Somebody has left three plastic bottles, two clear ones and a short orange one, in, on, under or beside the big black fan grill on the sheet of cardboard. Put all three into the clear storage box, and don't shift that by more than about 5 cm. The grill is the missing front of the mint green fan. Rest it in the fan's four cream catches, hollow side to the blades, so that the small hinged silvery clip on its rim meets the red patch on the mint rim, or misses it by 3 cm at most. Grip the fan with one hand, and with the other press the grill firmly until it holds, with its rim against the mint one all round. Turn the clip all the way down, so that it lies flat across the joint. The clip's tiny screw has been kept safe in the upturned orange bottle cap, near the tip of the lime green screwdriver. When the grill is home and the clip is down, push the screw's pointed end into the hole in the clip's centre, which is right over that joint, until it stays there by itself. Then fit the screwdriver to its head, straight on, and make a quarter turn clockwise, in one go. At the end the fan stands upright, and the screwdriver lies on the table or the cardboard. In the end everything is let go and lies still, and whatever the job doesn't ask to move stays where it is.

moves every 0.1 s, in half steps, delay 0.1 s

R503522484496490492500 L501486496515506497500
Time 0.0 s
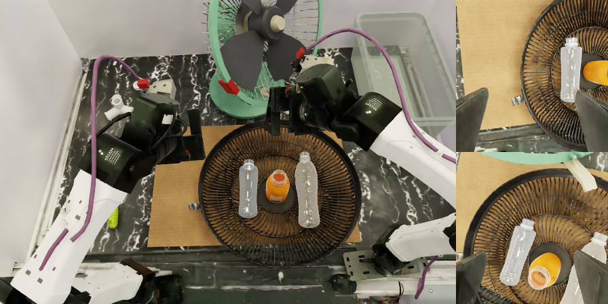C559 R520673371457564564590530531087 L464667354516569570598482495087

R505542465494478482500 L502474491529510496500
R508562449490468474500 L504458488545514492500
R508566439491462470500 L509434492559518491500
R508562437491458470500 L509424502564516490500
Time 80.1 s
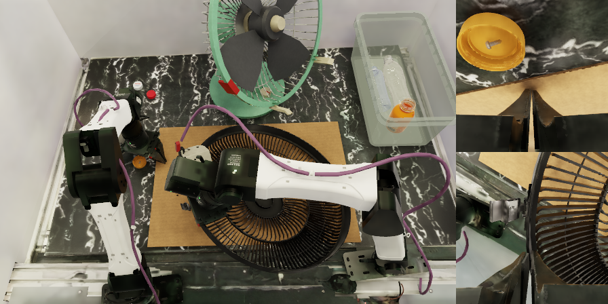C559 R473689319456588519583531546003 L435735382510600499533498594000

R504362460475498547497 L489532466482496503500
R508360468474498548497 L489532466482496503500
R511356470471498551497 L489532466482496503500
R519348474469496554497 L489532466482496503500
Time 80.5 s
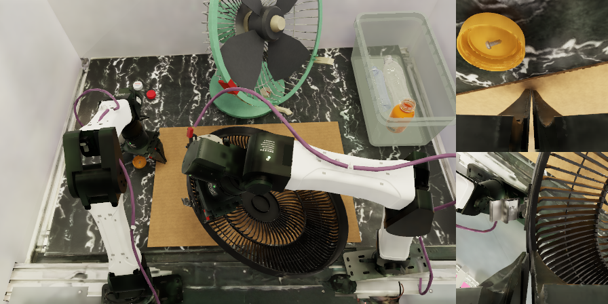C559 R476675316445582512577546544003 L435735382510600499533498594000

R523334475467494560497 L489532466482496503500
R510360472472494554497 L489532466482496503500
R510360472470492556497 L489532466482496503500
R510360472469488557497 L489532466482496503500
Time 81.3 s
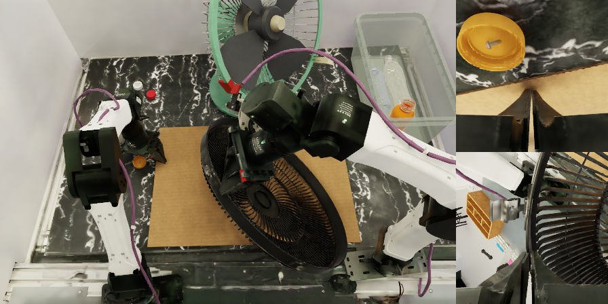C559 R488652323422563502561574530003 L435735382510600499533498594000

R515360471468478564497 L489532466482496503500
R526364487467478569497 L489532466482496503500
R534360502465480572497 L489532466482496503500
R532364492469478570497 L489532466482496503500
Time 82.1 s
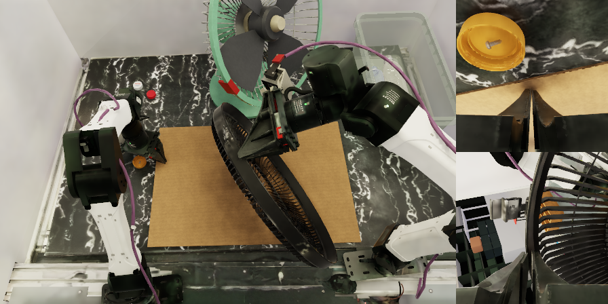C559 R494639331406533493532594509005 L435735382510600499533498594000

R515408471493478546496 L489532466482496503500
R515412469496478540495 L489532466482496503500
R515414469498478537495 L489532466482496503500
R515416469501480537495 L489532466482496503500
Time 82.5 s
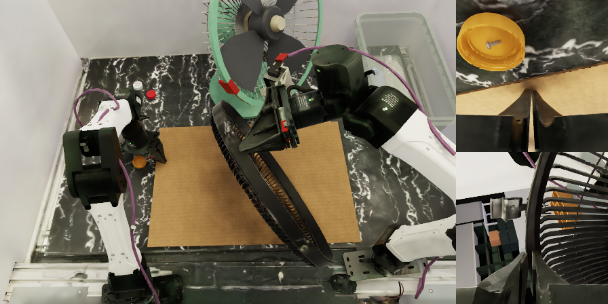C559 R495637333403524491523597503005 L435735382510600499533498594000

R519420474501482537495 L489532466482496503500
R519422477502484535495 L489532466482496503500
R517424473505482532495 L489532466482496503500
R514426467506482528495 L489532466482496503500
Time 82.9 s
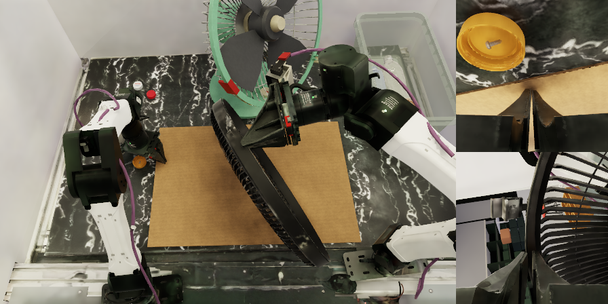C559 R496635335402517491517599500006 L435735382510600499533498594000

R513430462508480525495 L489532466482496503500
R513432462510482523495 L489532466482496503500
R515434463510482523495 L489532466482496503500
R513436464509484520495 L489532466482496503500
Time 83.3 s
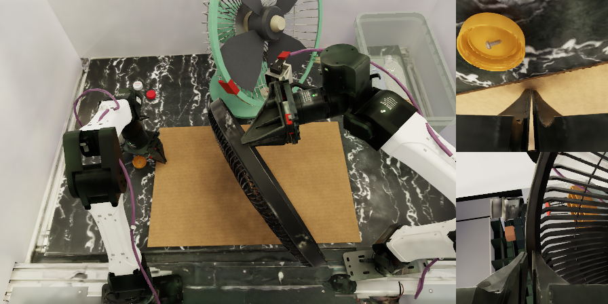C559 R496634335402515489515599499005 L435735382510600499533498594000

R512440466509486520495 L489532466482496503500
R511448473510488516495 L489532466482496503500
R509458479510492513496 L489532466482496503500
R504470488510496510496 L489532466482496503500
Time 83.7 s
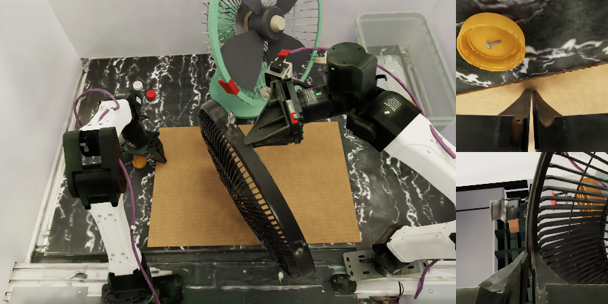C559 R497629331402509483509600501004 L435735382510600499533498594000

R500480497508500506497 L489532466482496503500
R499486502505502504497 L489532466482496503500
R499492504 L489532466482496503500
R498498506 L489532466482496503500
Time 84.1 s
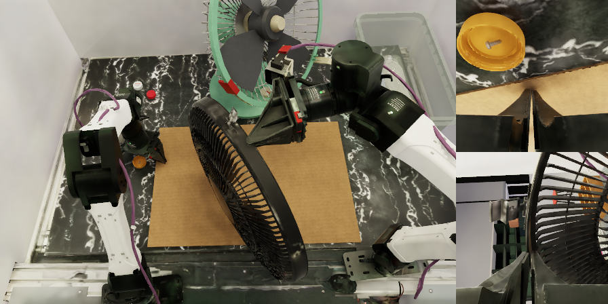C559 R498626330402506482505600503003 L435735382510600499533498594000

R498502506 L489532466482496503500
R498504506 L489532466482496503500
R498504506 L489532466482496503500
R496504505 L489532466482496503500
R496506505 L489532466482496503500
R497506503 L489532466482496503500
R499504504 L489532466482496503500
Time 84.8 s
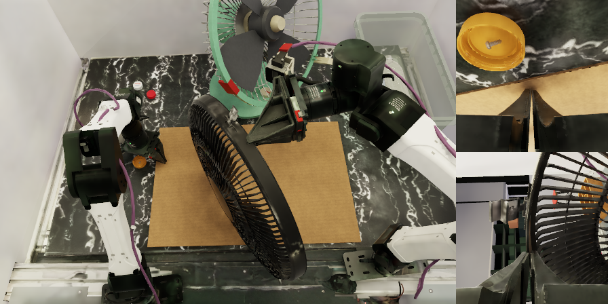C559 R498626331402506483505600504003 L435735382510600499533497594000

R500504503 L489532466482496503500
R499504502 L489532466482496503500
R500504500 L489532466482496503500
L496510471486496499500
L502490476490496497500
L503456474491498495500
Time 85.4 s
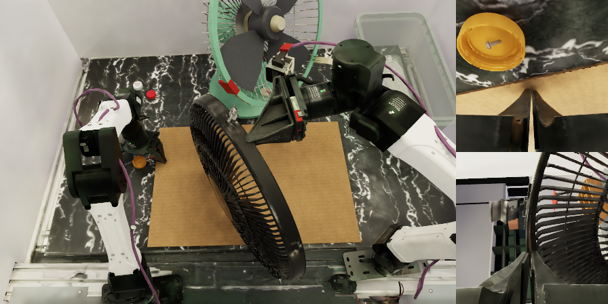C559 R498626331402506484506600503003 L435735382510599499533497594000

L504422473491498495500
L512398466501506498515
L517382460513514500515
L527384445524524502515
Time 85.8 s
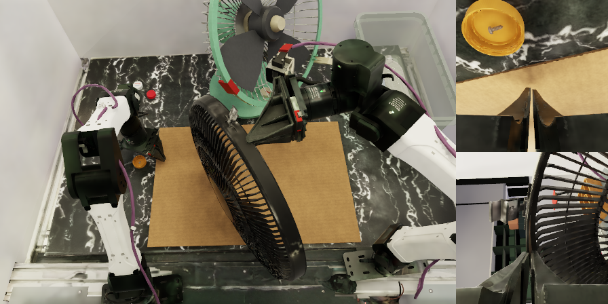C559 R498626331402506484506600503003 L435727382510600502533495594014

L533396434527534504500
L538418425527540504500
L536432434531542507500
L532436441533542506500
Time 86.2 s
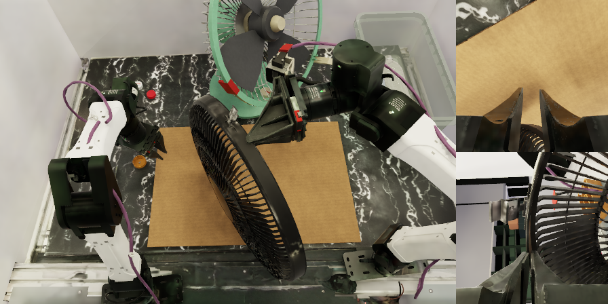C559 R498626331402506484506600503003 L440712374509598517547481586015

L533434447538542507500
L532430451538542507500
L532432451539544509500
L532434451539544509500
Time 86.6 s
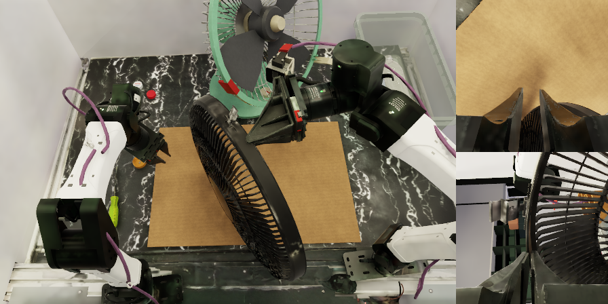C559 R498626331402506484506600503003 L445701367511593535563466570015

L533438450538544507500
L535440451538542507500
L535438454538542507500
L535440454539544509500
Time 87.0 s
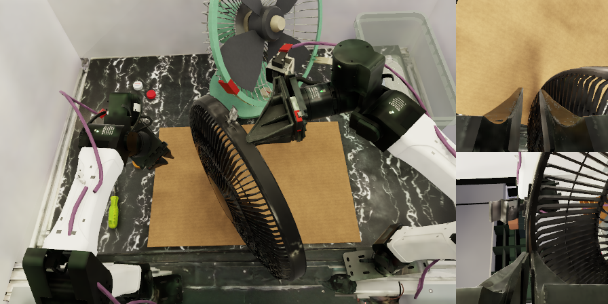C559 R498626331402506484506600503003 L450690360516585551576456549015

L535440454539544509500
L535440454539544509500
L535440456539544509500
L537440458539542509500
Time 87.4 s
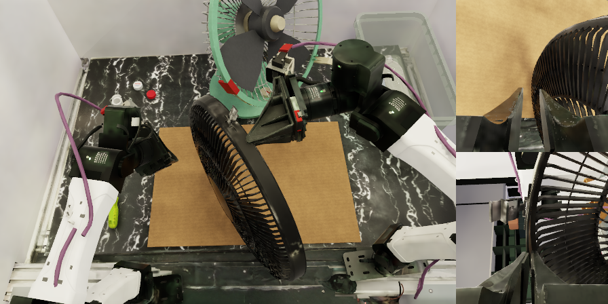C559 R498626331402506484506600503003 L455679353524573564584451524015

L537442458539542509500
L537442458541542510500
L536442459541542510500
L536440459541542510500
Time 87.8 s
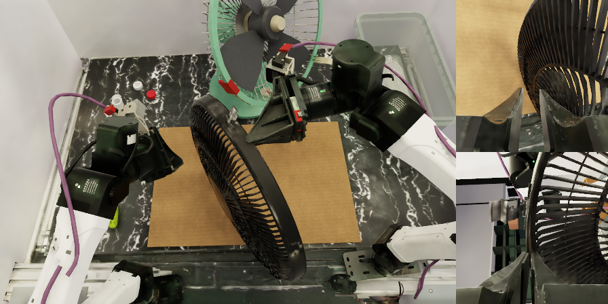C559 R498626331402506484506600503003 L461669346535560572588452497015

L536438459541542510500
L537434461544542510500
L537426461546542509500
L536416462549542506500
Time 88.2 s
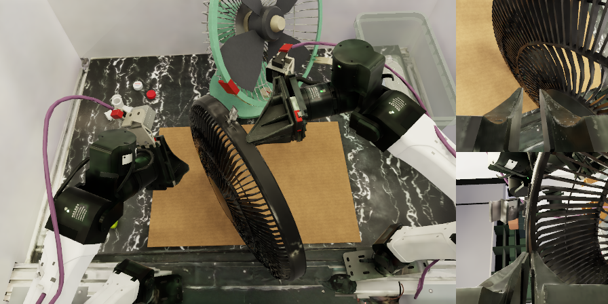C559 R498626331402506484506600503003 L466663339547550573587459472015

L534410461552540506500
L531404461553540504500
L536408459552540506500
L531408461552538506500
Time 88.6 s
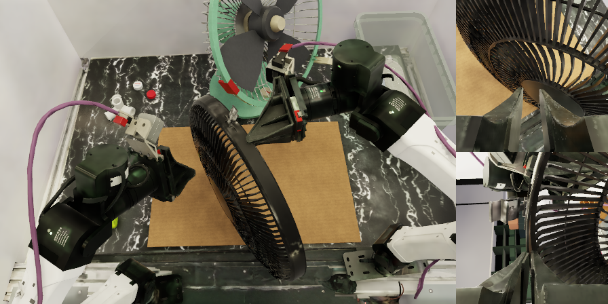C559 R498626331402506484506600503003 L472652331562536570579469447015

L530408460553538504500
L526406459554536503500
L523406459554534503500
L522406456554534503500
